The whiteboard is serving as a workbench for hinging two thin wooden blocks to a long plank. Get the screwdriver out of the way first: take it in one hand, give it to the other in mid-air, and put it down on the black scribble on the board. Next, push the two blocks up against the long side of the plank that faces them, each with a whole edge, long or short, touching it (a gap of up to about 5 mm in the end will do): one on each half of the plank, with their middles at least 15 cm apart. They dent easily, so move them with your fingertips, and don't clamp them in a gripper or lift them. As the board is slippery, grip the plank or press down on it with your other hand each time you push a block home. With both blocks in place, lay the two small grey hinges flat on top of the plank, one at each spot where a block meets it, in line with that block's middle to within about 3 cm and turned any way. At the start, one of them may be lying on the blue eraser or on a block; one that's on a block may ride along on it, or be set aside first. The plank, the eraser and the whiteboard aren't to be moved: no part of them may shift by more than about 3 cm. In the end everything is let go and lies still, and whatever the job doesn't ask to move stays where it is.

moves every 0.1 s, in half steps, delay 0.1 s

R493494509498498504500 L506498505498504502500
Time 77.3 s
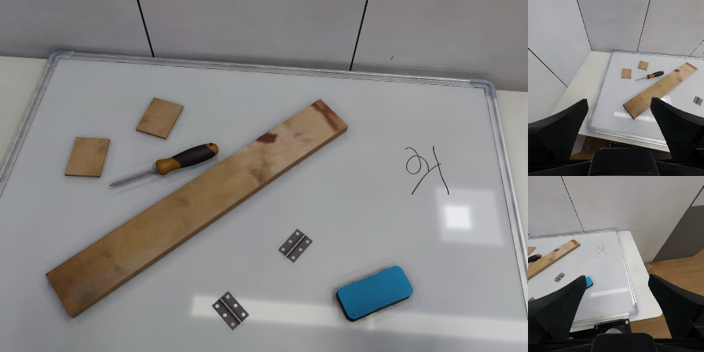C560 R581610271521555581597502474100 L414613283495554584600497508101

R486488519497498510500 L511494509494508504500
R471476540494496521500 L524488522489518509500
R459462560494494531500 L535482533487526511500
R464462555498496526500 L533478531491524509500
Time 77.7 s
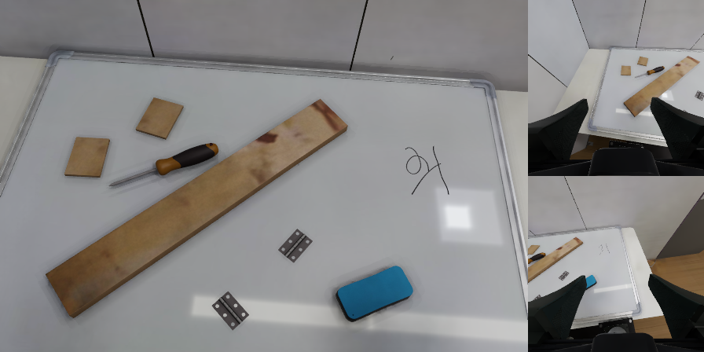C560 R577608275514561578597508477100 L416613285498560580600502501101

R465464559498498528500 L537476537493526507500
R463466567494498531500 L540476543491528509500
R465466567494498531500 L540478543493528507500
R464468571494498531462 L542478547493530507460
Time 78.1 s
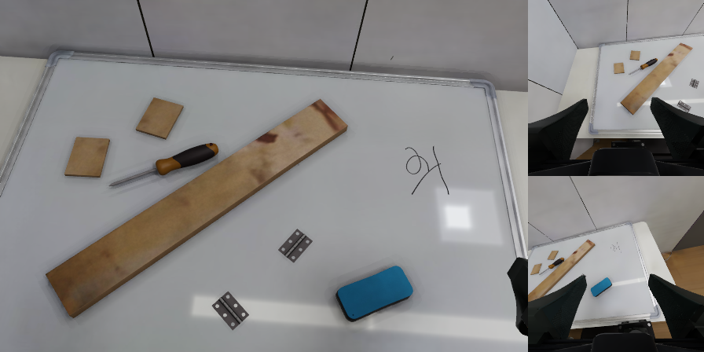C560 R571604284502566575595523478100 L421612290505566575599508486101

R462472575495500533462 L544480551493530507460
R462476573494500531476 L542482551493530507465
R458480576494500531495 L543486557493530507484
R458484580492502531500 L547490560492532505494
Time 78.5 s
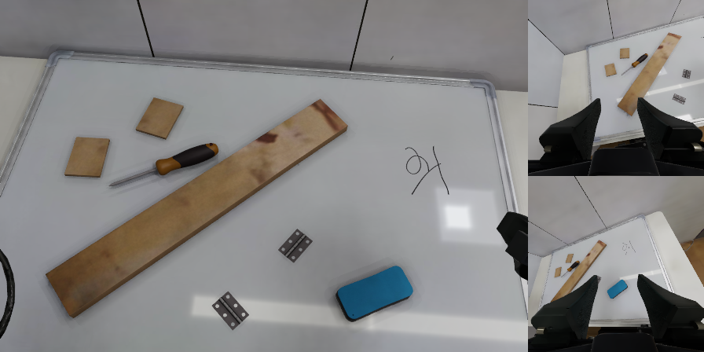C560 R565601295489569571589538477063 L426611297513572568595511470053

R460486578492500529500 L545490561494532502500
R454492580492500531500 L547494564494532500500
R450496580492500529500 L546498568494530500500
R448498581492502529500 L548502570494530500500
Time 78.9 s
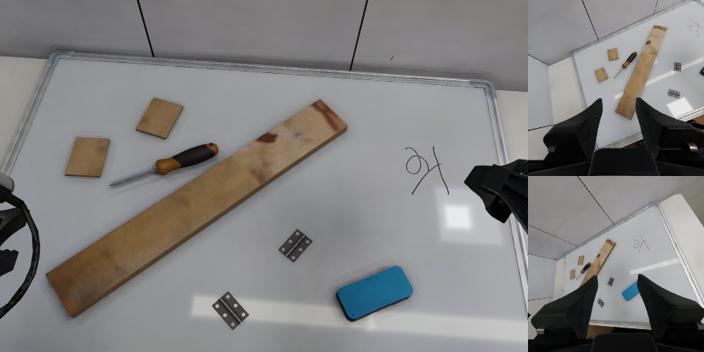C560 R558601307478572566582550473063 L433612306524577560587510452052

R448504581490504529500 L548508572496528500500
R448510579490504529500 L548514574496530500500
R448512579488504529500 L550518576496530500500
R463506557494504521500 L537510555500522498500
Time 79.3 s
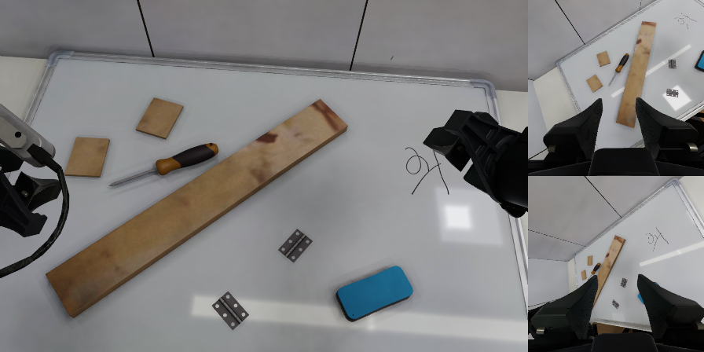C560 R550605319468573560574559467063 L439615317531581550578508438052

R462510555494504519500 L536514553500520498500
R459516560492506519500 L541524557500520498500
R451524568488508523500 L546530568498524498500
R464518551491506517500 L536520553500518496500
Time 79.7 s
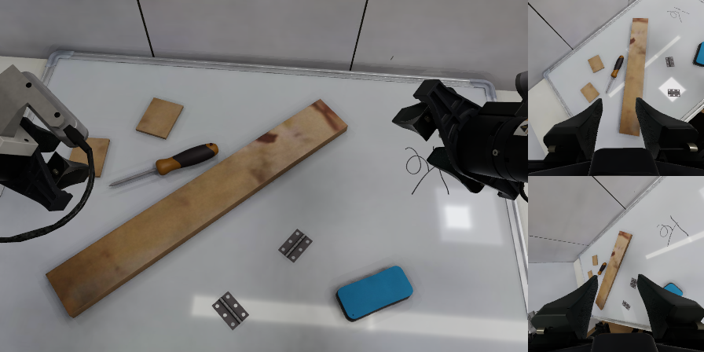C560 R544608326463574557568563462063 L444620324536583544571506430052

R468520549493508517500 L536526549500518496500
R466524553491508517500 L538534553500518496500
R459532560490510519500 L541546561498520498500
R470522547493508515500 L532530548500514498500
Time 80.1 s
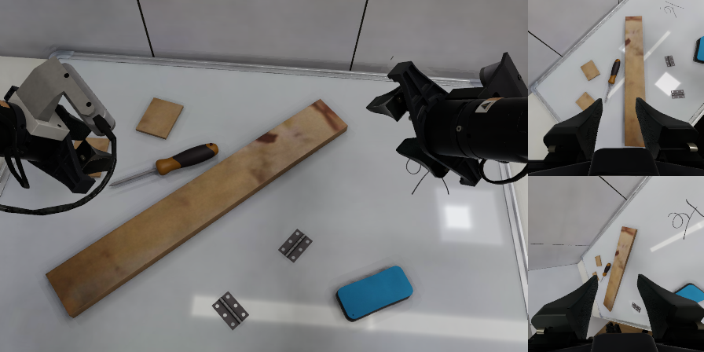C560 R538614335458574552559566454063 L449628332541584536562503422052

R477514534495506510500 L532534544502514498500
R484508527497504508500 L534542545502514496500
R484510527497506506500 L538556553500518496500
R488508523498504504500 L529540540500512498500
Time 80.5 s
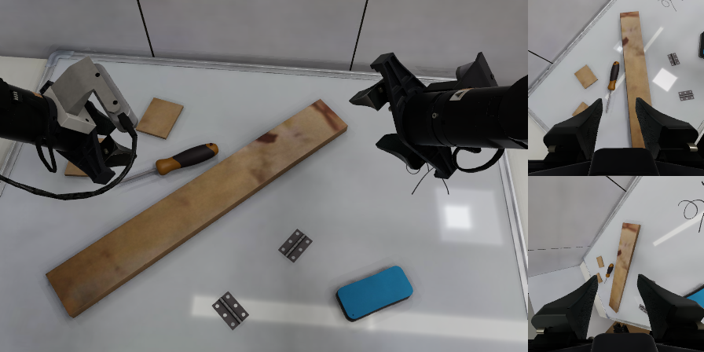C560 R535618339456574550554567449063 L453637339545584531555501416052

R491502517 L529542538500512498500
R497496512 L529550538500512498500
R499494510 L534562543500514498500
R499494508 L527546532502510498500
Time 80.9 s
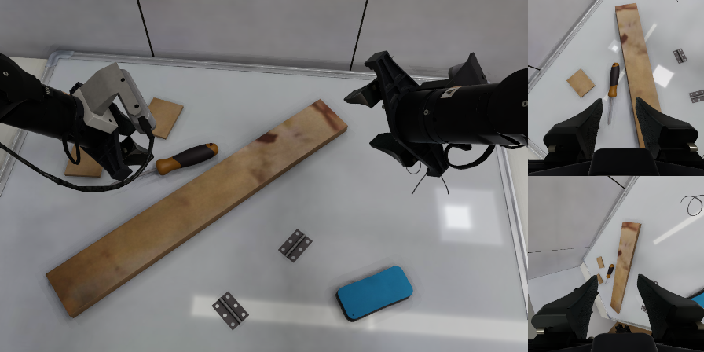C560 R534619340456574550554567448063 L457646344547585525549500413052

R499496508 L524542528502508498500
R498496506 L522538524502508498500
R498498504 L520540524502508498500
L518536521502506498500
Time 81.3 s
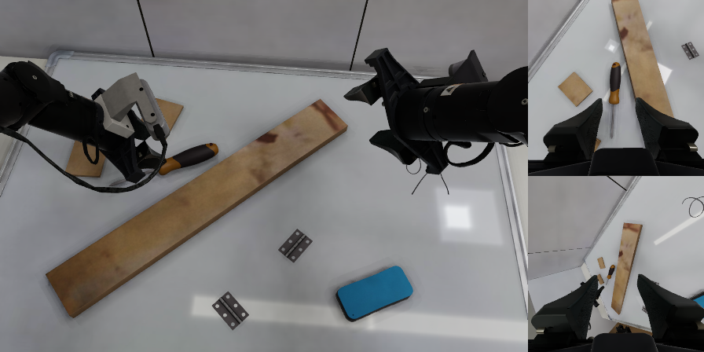C560 R534618341456574551553567449063 L459654347548585523544499410052

L518528519502506498500
L515518517
L515514513
L513512511500502498500
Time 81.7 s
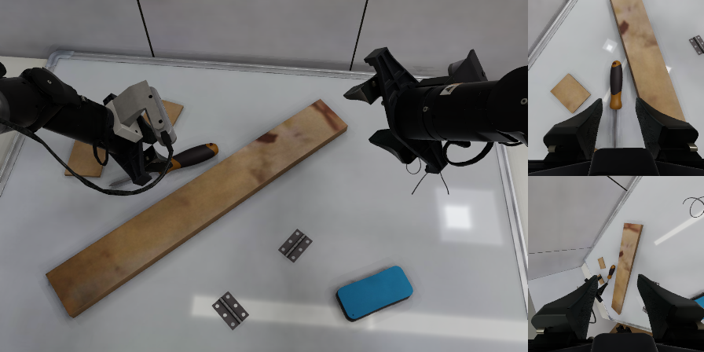C560 R534618341456574551553567449063 L460659349548585521542499409052

L513512511
L511512511
L511512511502502498500
L511508509
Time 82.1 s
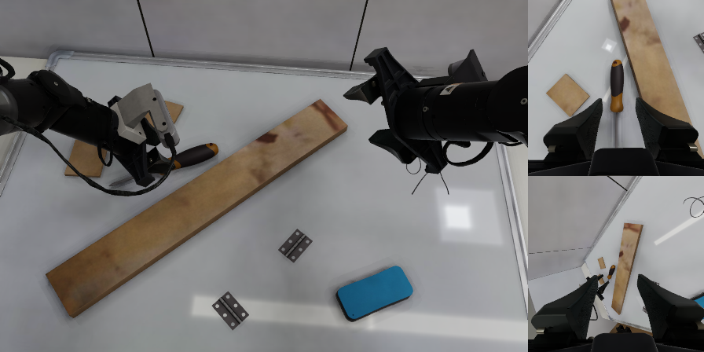C560 R534618341456574551553567449063 L461662349549585520541498409052

L511502509
L511498507
L509496507
L508496505
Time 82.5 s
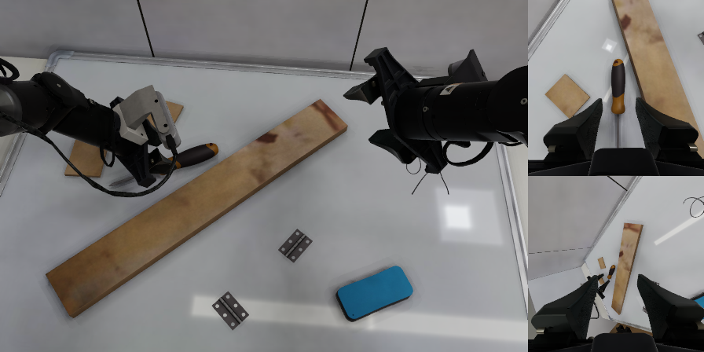C560 R534618341456574551553567449063 L461663350548585521540499409052

L508496505
L506496503
L504498502
hold
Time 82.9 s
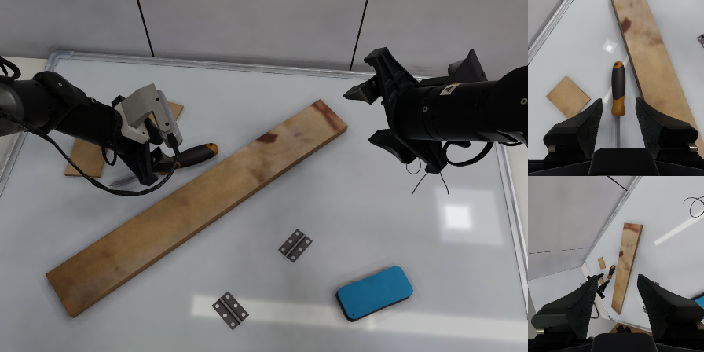C560 R534618341456574551553567449063 L462663351549584521541499409052

hold
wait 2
L502512502500502500500
L504524502
L506542503500504500500
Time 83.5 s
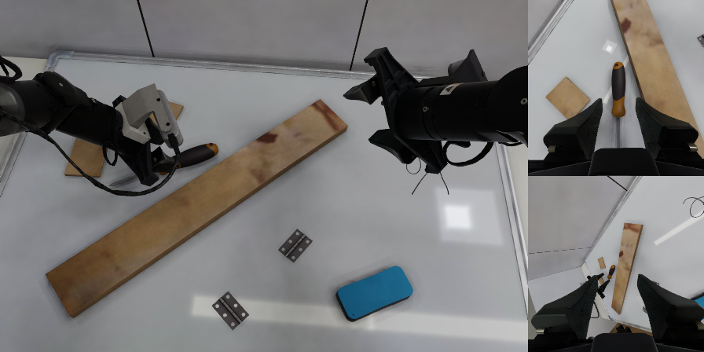C560 R534618341456574551553567449063 L462664351550584520540499408052

L506554503
L504546502
L502532502
L502516498
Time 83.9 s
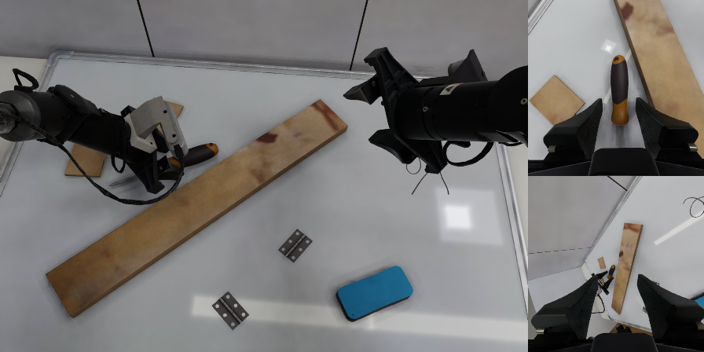C560 R534618341456574551553567449063 L463672352550584520539500408052

L500508496
L500504496
L500504494
L500504494498502500460
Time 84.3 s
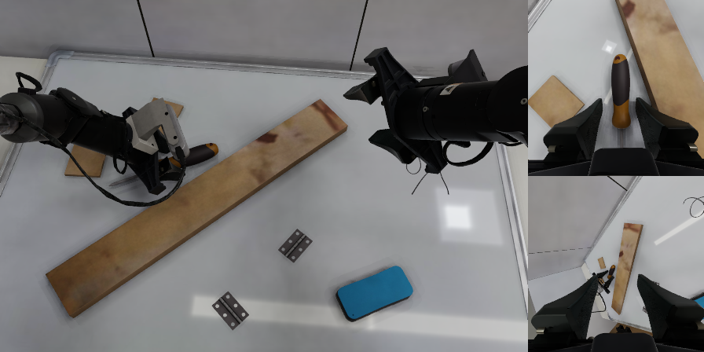C560 R534618341456574551553567449063 L463672352550584521539500408052

L500502494498502500460
L500502494498502500462
L500502494498502500474
L500502494500502500474
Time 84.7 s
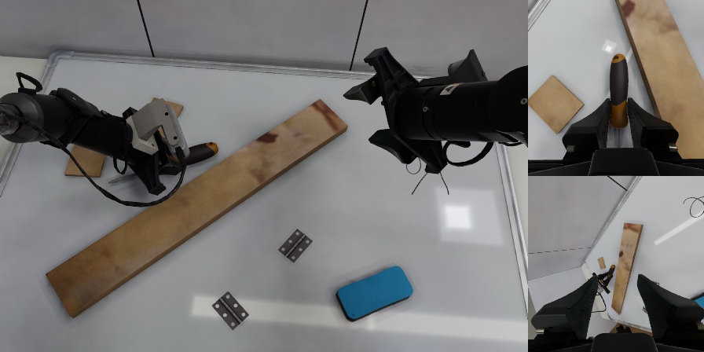C560 R534618341456574551553567449063 L463672352550584521539500408026

L500502496500500500474
L500486500502500500490
L500470506506500498490
L507442509510498495490
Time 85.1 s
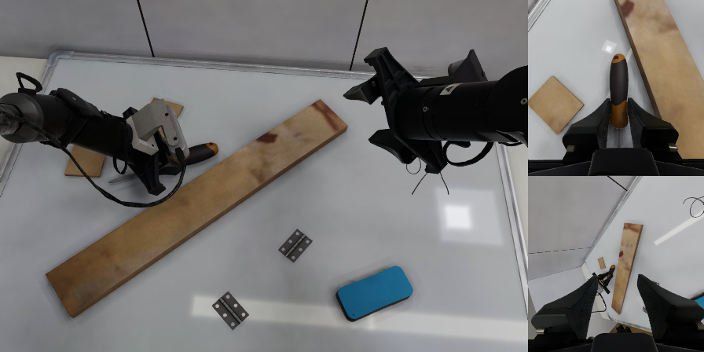C560 R534618341456574551553567449063 L463672352550584521538501407026

L513416513511496493490
L517410515509496493490
L536414503499494490490
L552418496491492489490
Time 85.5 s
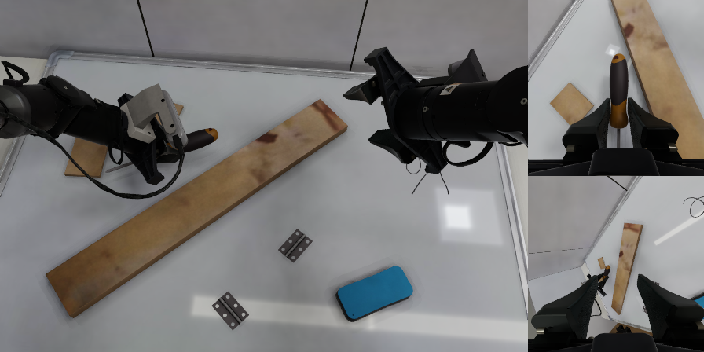C560 R534618341456574551553567449063 L465662353551582525540503408026

L556422493487490487490
L567436488483486483490
L577450486476482482490
L569462486479484484490
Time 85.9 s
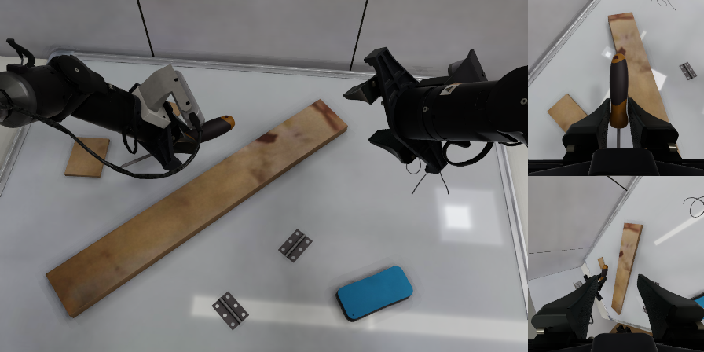C560 R534618341456574551553567449063 L475653351555581520546490412026

L575466486477484484490
L577472484474482482490
L569476486477484484490
L573468486477484484490
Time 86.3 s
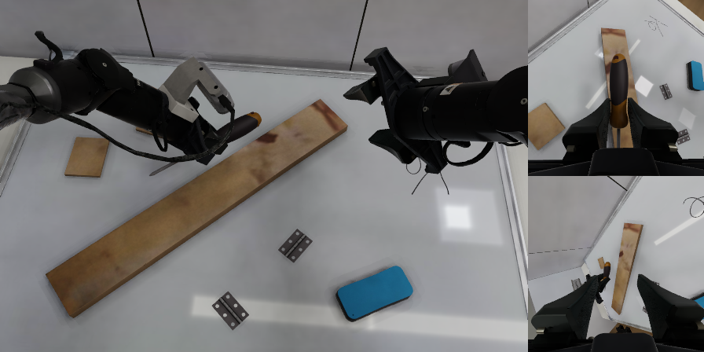C560 R534618341456574551553567449063 L487650347560579514552475418026

L577458486476482482490
L575454488476482482490
R496504504 L577450486476482480490
R495510508 L579448485474482480490
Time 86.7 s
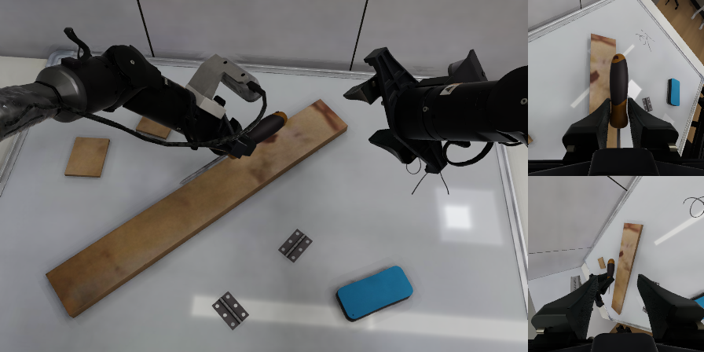C560 R534618341456574551553567449063 L498646344564576510557461427026

R493512511 L575450486474482480490
R489516513 L569452488476484482490
R487516515 L559456491481486484490
R487516515 L552460494485488487490
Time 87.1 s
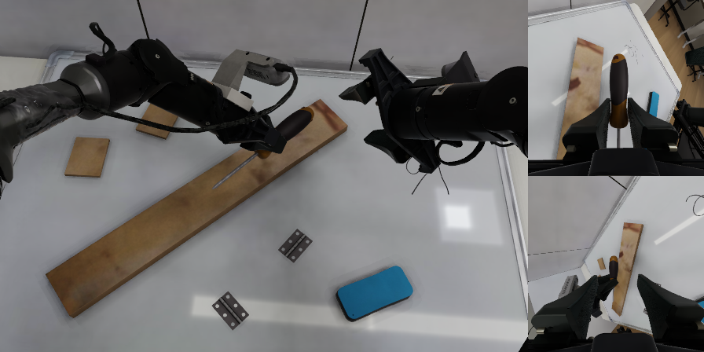C560 R532621343456574551553567448063 L509641342569572506559448438026

R489514515 L544464494487490487490
R491512513 L536466495491492489490
R493508509 L530470498493494491490
R493506509 L526472500495494492490
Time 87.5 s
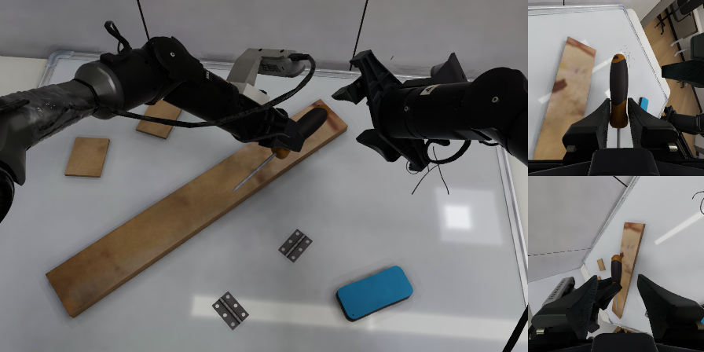C560 R531623345456574551553567448063 L514638340571570504560442444026

R493506507 L524472502495494492490
R495506508504498500500 L524472500495494492490
R495508506 L524472500495494490490
R495508506 L522472500495496490490
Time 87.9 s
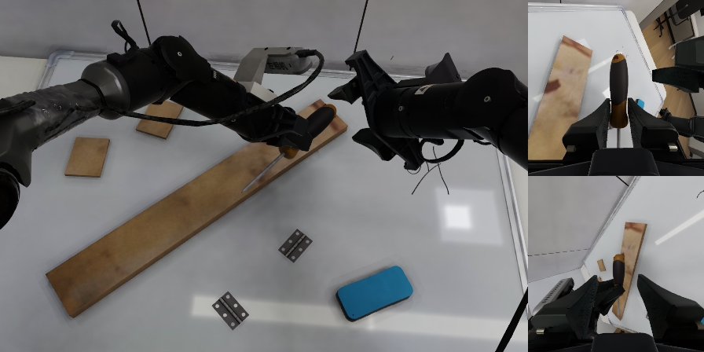C560 R530624346455573552552568449063 L517637340572569503560440448026

R496508502 L518474503497496492490
R498506498 L514476505500498494490
R500504498 L510478505
R500504498 L508478505
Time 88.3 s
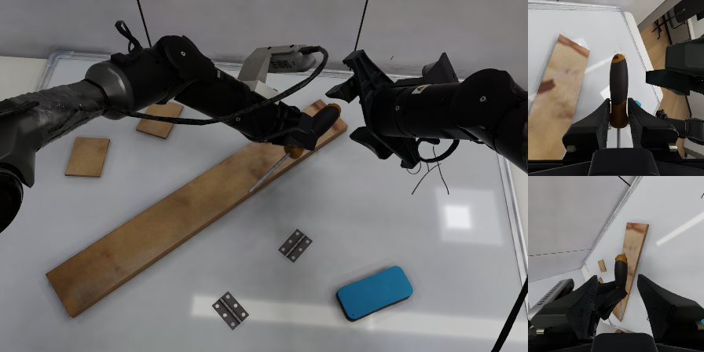C560 R529624347455573552552568449063 L518636340573568503560438450026

R500504498 L508480505
L508480505
L506484503
L504488502
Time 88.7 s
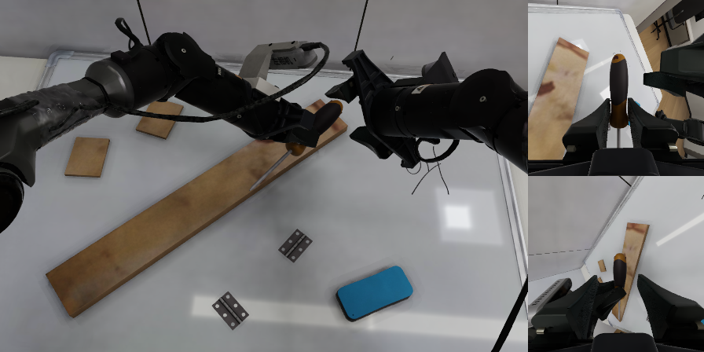C560 R529624347455573552553568450063 L519635340574568504560438449026

L502492500
L502494500
L502496500
L500496500
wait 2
R494508504
R491516507502502498500
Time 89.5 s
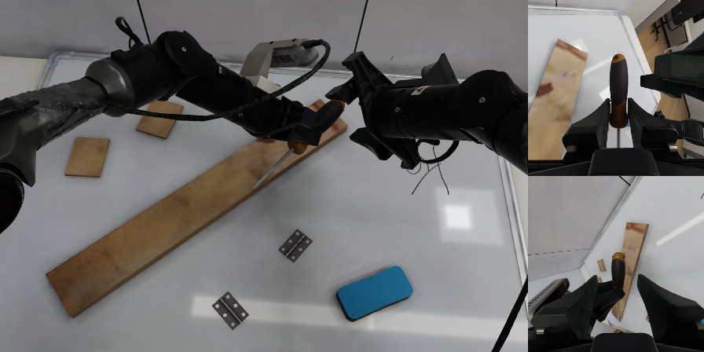C560 R529625347455573552553568450063 L519635340574567503559437450026

R483526513
R481528516504504498500
R483526515
R487520515
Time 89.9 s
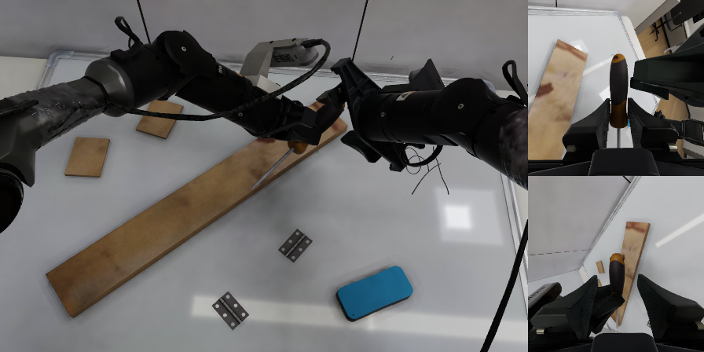C560 R526630349457573553553568450063 L519634340574567504559437449026

R491516515
R493512513
R493508515
R493500513
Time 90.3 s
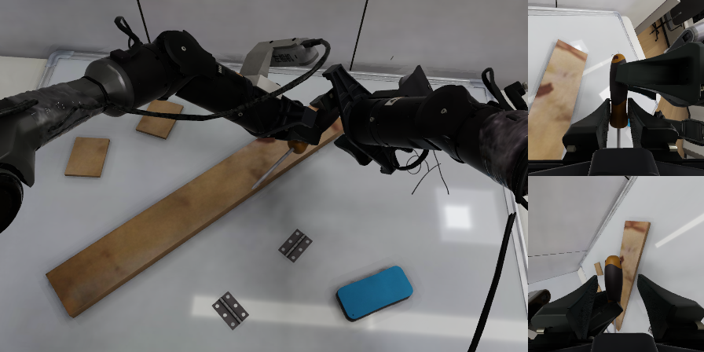C560 R525634350457574553553567449063 L519634340574567504559437449026

R493498513
R491498515
R493498513
R495496510
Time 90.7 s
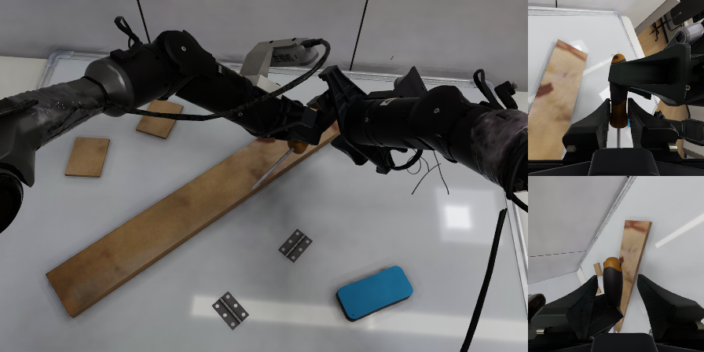C560 R524635351458574553554567449063 L519634340574567504559437449026

R497492508
R499490508
R498490506
R498490506502500500460
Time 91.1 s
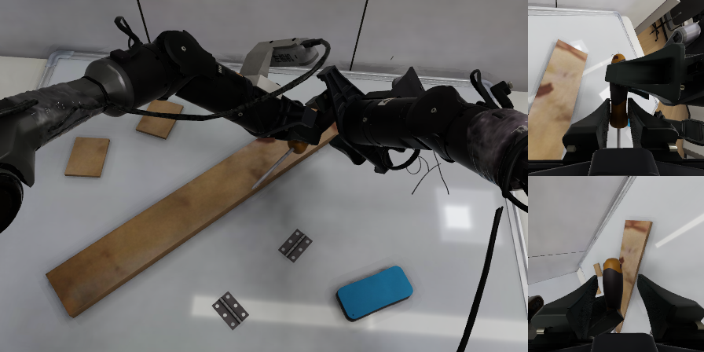C560 R524635352457573553553568449063 L519634340574567504559437449026

R498492504502500500460
R500494502502500500460
R502500500500500500471
R502502500500500500473
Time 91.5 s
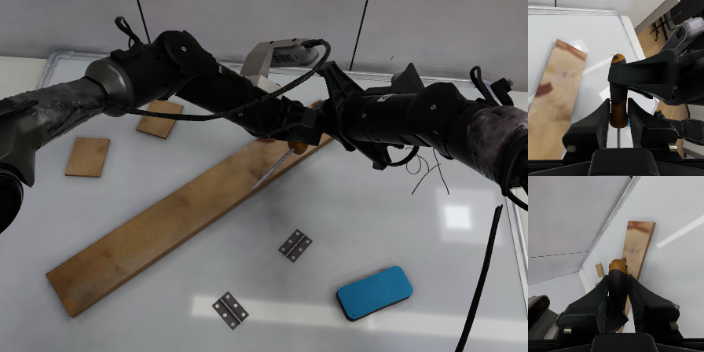C560 R523634352457573554553568450028 L519634340574567503559437449026

R502502498500500498473
R502502498500500498473
hold
hold
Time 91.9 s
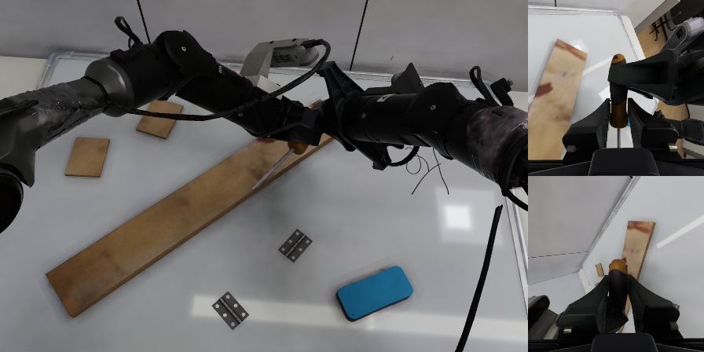C560 R523634352457573554553568450028 L519634340574567503559437449026

hold
hold
L500500500500498500530
L500500500500500500530
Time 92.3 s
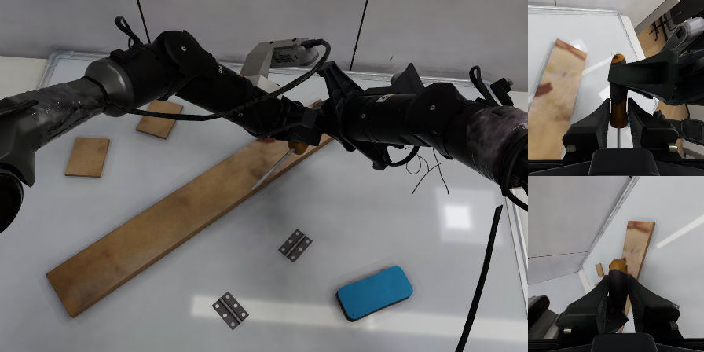C560 R523634352457573554553568449028 L519634340574567503559437449030

L500500500500500500525
R500496502 L500506500500500500506
R498496504 L500506500
R498496502 L500506498
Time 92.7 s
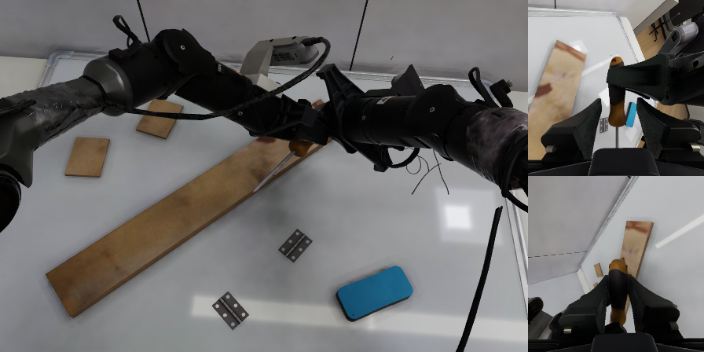C560 R523635352458573553554568449028 L520633340575566503558437450055

R498496502 L498506500
R498496502 L476486498
R500496502 L454466498
R500496502 L438448497
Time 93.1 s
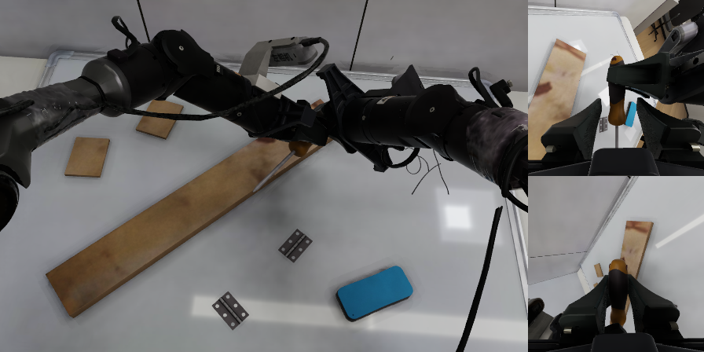C560 R523635352458573553553568449028 L517631340575566504559436450055

L429440496
R510504505498498496490 L440470501501502508500
R523512506495496492490 L452502508499502512500
R545526508489494485490 L450532522499498518500
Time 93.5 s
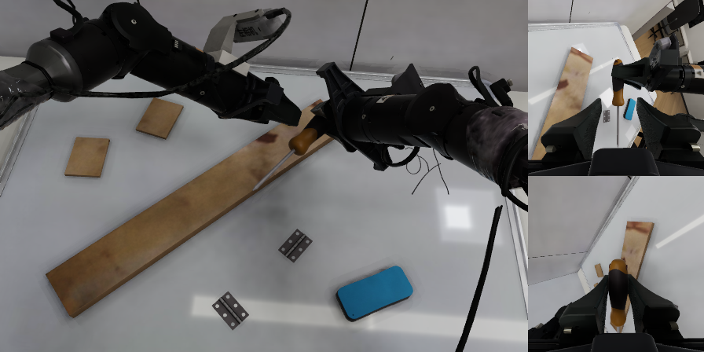C560 R524634353458573554554567450028 L507624342574567506560438450055

R563540507482494481490 L442542533502498520500
R569544506480494480490 L439544539502496522500
R571544506480492478490 L435548543502496524500
R571544504480492478490 L436548545502496524500
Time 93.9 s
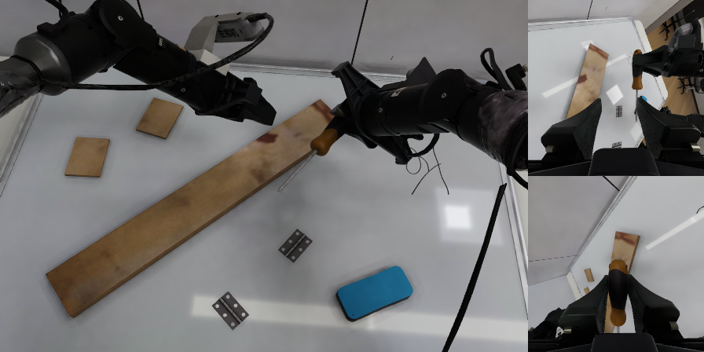C560 R534640355465581546562557447028 L498630347566574509568445450055

R573546504478492476490 L436548545502496524500
R554536500483494483490 L452536532501498518500
R556532501483494483490 L450536532501496518460
R560530501482492481490 L447540536502496520460
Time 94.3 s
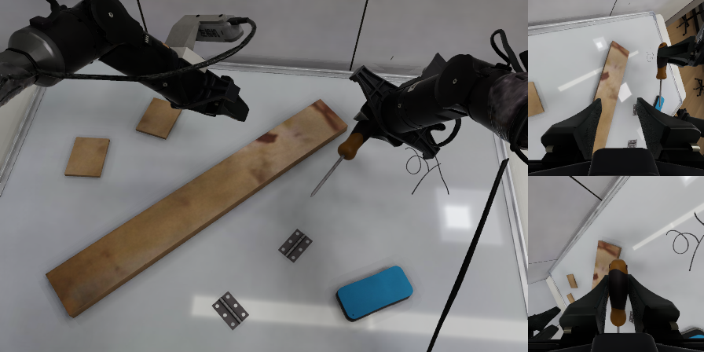C560 R543645357472588538570546445028 L489637353558580512574454451041

R571532504480492478490 L438546545502496522460
R556526499482494481490 L451536534501496518477
R558520499482496481490 L449536534501496518494
R562514499480496482490 L445540539502496520500
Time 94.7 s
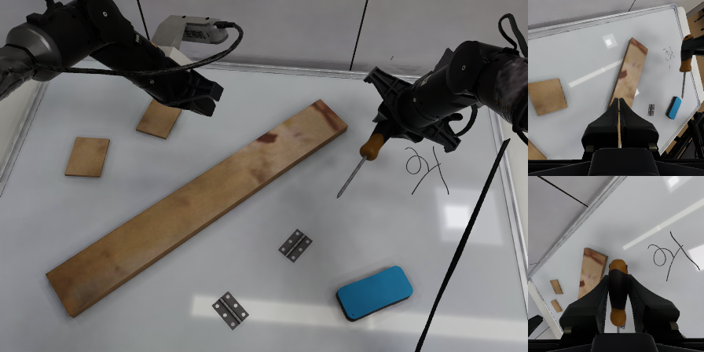C560 R552649359480593531576534445028 L480643359550585514579462453000

R572512502480494478490 L438546545502496522500
R558510497483496483490 L451536534501496518500
R558516497483496483490 L447536534501496518500
R562520497480494482490 L443538539502494520500
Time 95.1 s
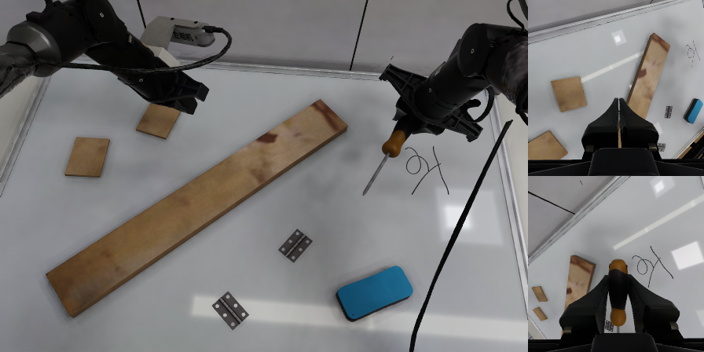C560 R561650361489597523580523445028 L472649365541590516583470454000

R570526500478494478490 L438544545502494522500
R558520495483494483490 L449536534501496518500
R552534494485496485490 L447536536501496518500
R550546494485494485490 L443536541504494520500
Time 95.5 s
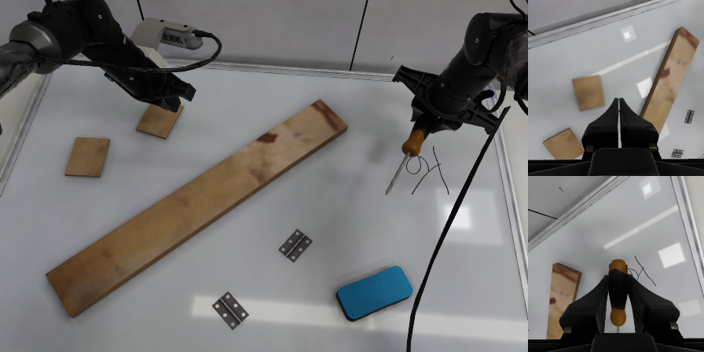C560 R569653363497599516583512446028 L464655371532593518587478455000

R552560496483494483490 L436542547504494524500
R542548493485496487490 L449534534501494518500
R533546491487496489490 L445534539503494518500
R527546492491498493490 L441536541504494520500
